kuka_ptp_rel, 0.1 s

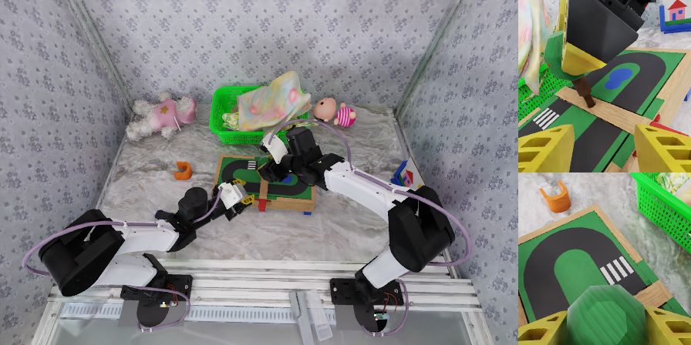R joints 35 89 61 -12 -17 -13, 335 -7 164, 44 65 -61, 83 -56 -1, 42. L joints -43 75 14 49 9 18, 255 45 139, 63 -76 -19, -77 -57 -28, 40. Camera -171 -8 869, 56 2 -83, 3 -100 -1

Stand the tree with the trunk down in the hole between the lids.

R: PTP_REL {A1 -0.04, A2 0.09, A3 -0.31, A4 0.39, A5 -0.03, A6 -0.02}
R: GRIP(0.0)
L: GRIP(39.6)
